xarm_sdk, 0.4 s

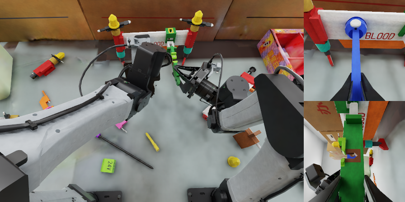R 389 -88 138, 66 75 3, 0 4 -100, 30. L 424 29 147, 87 3 -50, 6 -100 5, 10. Camera 80 6 553, 43 -1 -90, -3 -100 0
right.set_servo_cartesian([388.9, -88.1, 138.0, -88.1, 1.5, -41.1])
right.set_gripper_position(257)
left.set_servo_cartesian([423.9, 29.4, 147.0, 174.8, -60.0, 8.2])
left.set_gripper_position(83)

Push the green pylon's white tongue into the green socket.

right.set_servo_cartesian([384.7, -89.0, 141.4, -88.0, 0.6, -41.6])
right.set_gripper_position(0)
left.set_servo_cartesian([423.9, 29.7, 147.0, 174.8, -60.0, 8.2])
left.set_gripper_position(0)
